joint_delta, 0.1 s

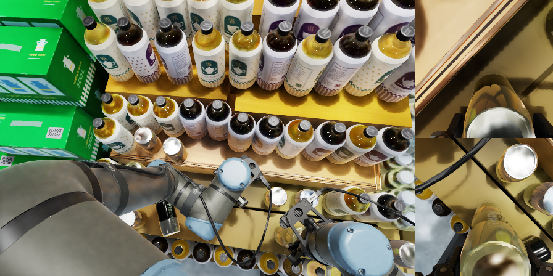R joints -47 -92 -157 -23 91 -3, 272 -231 237, 0 0 -100, 72 -70 0, 64. L joints -116 -135 -120 -17 91 18, 388 -29 99, -1 0 -100, -70 -71 0, 76. Camera 288 -30 950, 31 12 -94, 14 -99 -8

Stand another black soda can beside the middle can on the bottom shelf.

R501508520473500501460 L502536491474499506512
